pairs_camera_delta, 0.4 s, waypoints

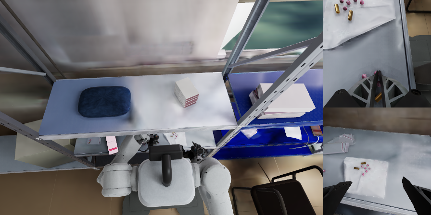R 183 260 1215, -21 -42 88, 97 -21 13, 82. L -29 274 1345, 49 38 78, 6 88 -47, 6. Camera 1329, 0 -47 -88

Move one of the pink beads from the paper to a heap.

L: position x=+1 y=+1 z=+2 rotation rx=+0.1 ry=+0.4 rz=-0.2 grip=+13
